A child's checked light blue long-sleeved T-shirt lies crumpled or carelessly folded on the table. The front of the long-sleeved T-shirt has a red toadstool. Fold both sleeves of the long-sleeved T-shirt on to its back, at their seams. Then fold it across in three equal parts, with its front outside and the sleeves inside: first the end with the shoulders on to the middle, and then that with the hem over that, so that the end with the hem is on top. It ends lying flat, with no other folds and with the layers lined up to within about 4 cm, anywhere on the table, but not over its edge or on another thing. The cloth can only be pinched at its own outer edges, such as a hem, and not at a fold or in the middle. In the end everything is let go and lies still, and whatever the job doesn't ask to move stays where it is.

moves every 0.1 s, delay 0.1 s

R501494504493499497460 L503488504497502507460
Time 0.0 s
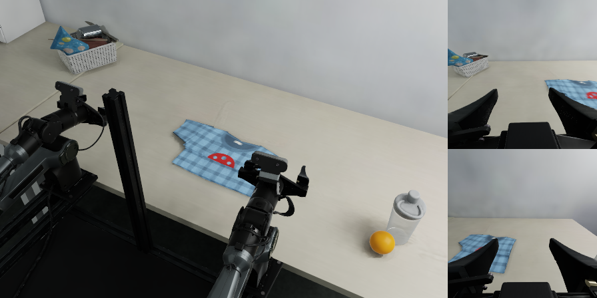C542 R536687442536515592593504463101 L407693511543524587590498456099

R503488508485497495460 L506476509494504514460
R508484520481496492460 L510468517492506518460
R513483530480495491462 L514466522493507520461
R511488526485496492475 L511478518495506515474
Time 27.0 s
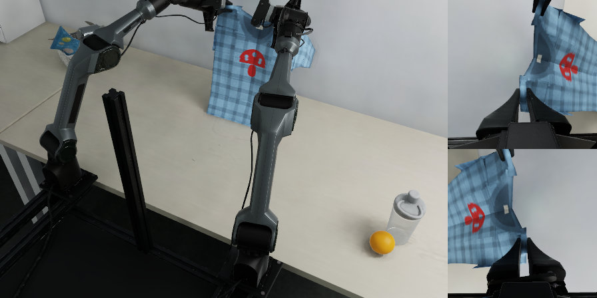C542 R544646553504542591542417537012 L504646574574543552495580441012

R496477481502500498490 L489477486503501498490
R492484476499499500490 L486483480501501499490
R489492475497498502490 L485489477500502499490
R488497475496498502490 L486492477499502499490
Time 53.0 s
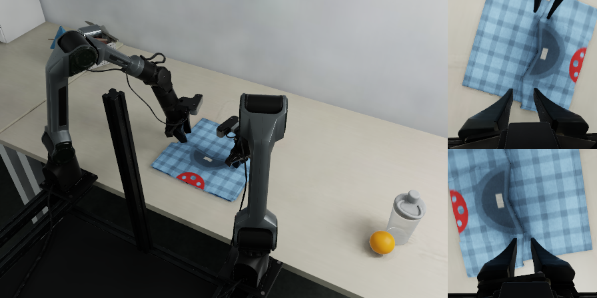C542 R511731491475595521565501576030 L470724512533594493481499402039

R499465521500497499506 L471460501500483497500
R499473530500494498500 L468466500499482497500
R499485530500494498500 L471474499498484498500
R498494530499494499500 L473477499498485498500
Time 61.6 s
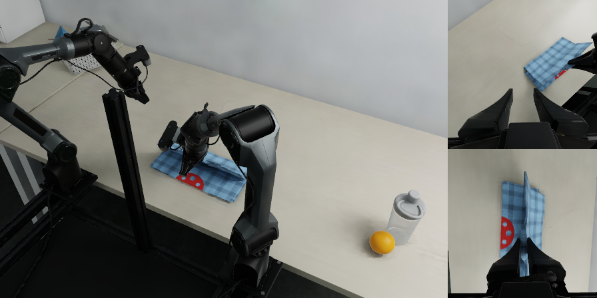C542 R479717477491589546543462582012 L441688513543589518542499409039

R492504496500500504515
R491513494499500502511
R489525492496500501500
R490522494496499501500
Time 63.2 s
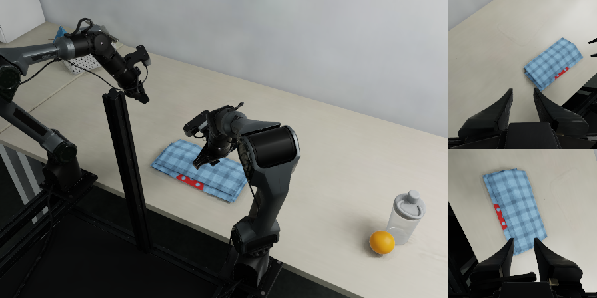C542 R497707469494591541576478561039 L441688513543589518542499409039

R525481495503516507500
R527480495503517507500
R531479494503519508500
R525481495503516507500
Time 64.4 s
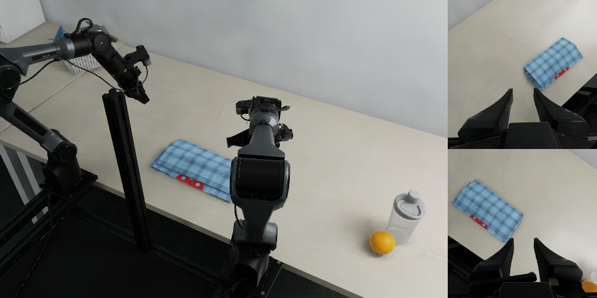C542 R524694464501591542599494510039 L441688513543589518542499409039

R512483500504507502500
R513483500505507502500
R511484500505506502500
R510485501505505502500
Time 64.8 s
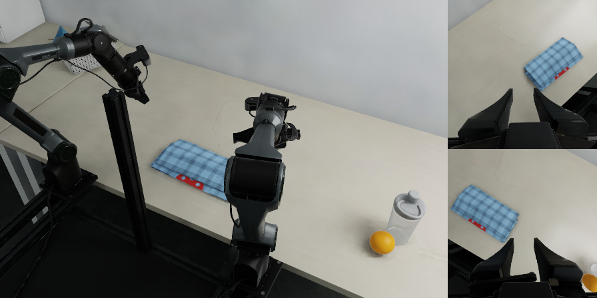C542 R528692463502591542600497502039 L441688513543589518542499409039

R509485501505505501500
R508485501505504501500
R508485501504505501500
R507486501504504500500
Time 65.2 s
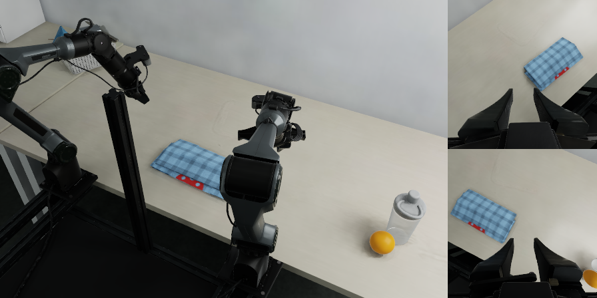C542 R531691462502591542600499497039 L441688513543589518542499409039

R504488502504502500500
R503490502504501500500
R502490502504501499500
R501490503504501499500
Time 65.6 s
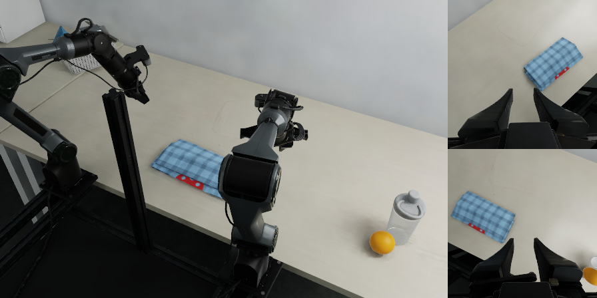C542 R532690462502591542600500495039 L441688513543589518542499409039

R501490503504500499500
R501490503504500499500
R501492502504500499500
R500494501
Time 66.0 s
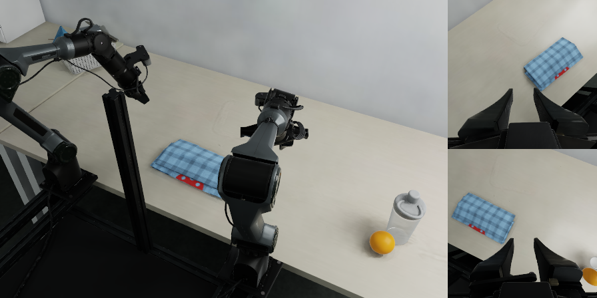C542 R532689463503590543600500494039 L441688513543589518542499409039

R501497501
R501498501
hold
hold
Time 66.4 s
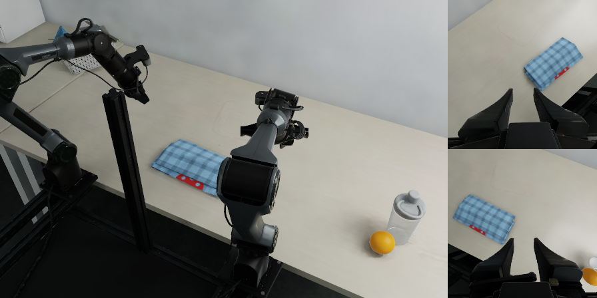C542 R532688462503589545600500494039 L441688513543589518542499409039

hold
hold
hold
hold
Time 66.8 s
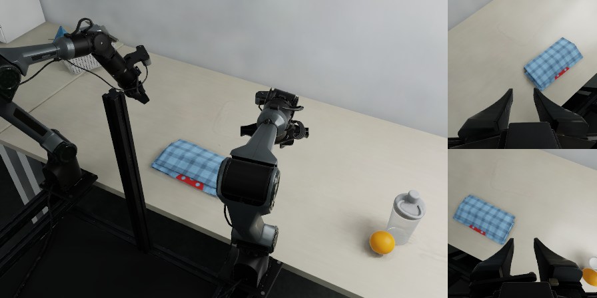C542 R532688463503589545600500494039 L441688513543589518542499409039

hold
hold
hold
hold
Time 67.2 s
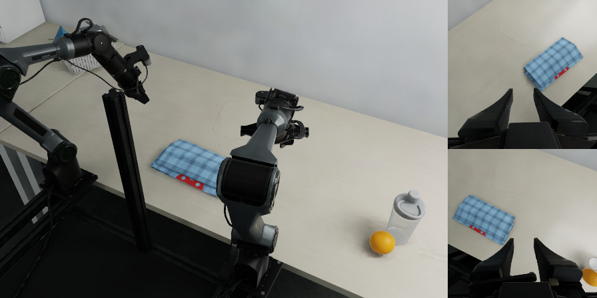C542 R532688463503589545600500494039 L441688513543589518542499409039

hold
hold
hold
hold
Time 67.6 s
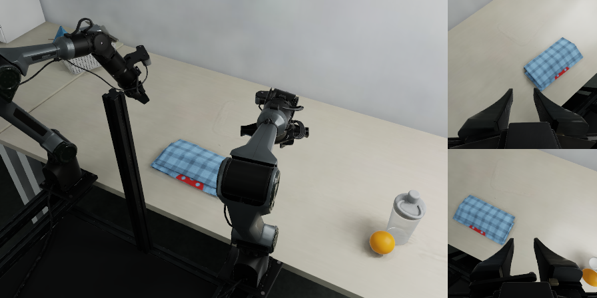C542 R532688463503589545600500494039 L441688513543589518542499409039

done
